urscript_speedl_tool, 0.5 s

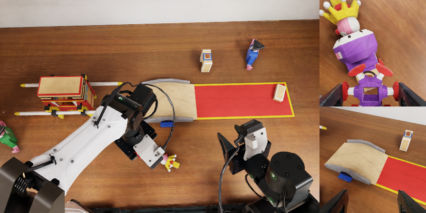R 184 578 151, -37 43 82, 91 0 42, 51. L -53 699 135, 16 97 -18, -70 -1 -71, 55. Camera 793, 0 93 36, 100 0 0

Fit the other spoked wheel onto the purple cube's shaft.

speedl(in_tool([0.000, 0.000, 0.000, 0.00, 0.00, 0.00]), a=5) # right
rq_move(116) # right
speedl(in_tool([-0.004, 0.002, 0.019, 0.01, 0.00, 0.00]), a=5) # left
rq_move(217) # left
